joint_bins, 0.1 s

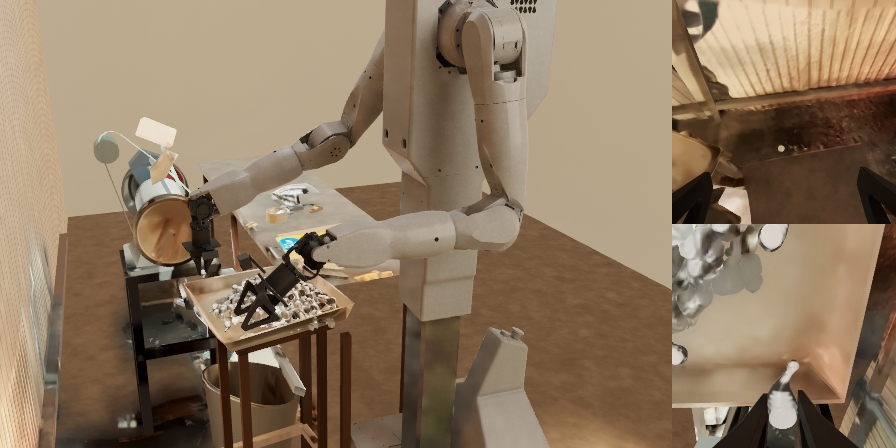R joints -25 -21 22 48 64 6 67, 613 -339 91, 2 -1 -100, 99 16 2, 18. L joints -6 8 0 -95 0 38 0, 596 280 243, 78 7 -62, -2 -99 -13, 89. Torso joints -40. Base. Camera 797 1555 922, -29 -89 -34, -95 31 0

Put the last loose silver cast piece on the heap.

135 126 125 143 125 125 135 32 128 128 128 128 128 128 128 252 128 128 128 128
